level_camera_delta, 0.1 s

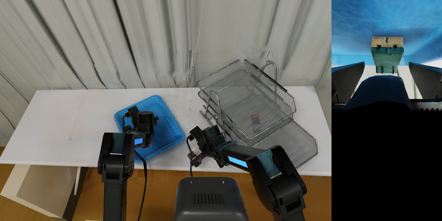R 23 917 464, -34 82 47, -80 1 -60, 82. L -259 915 625, -39 57 72, -88 0 -48, 74. Camera 956, -11 80 60, 99 14 0

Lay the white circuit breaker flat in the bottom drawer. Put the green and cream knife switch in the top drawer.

R494510503499501501501 L495508506500500501501
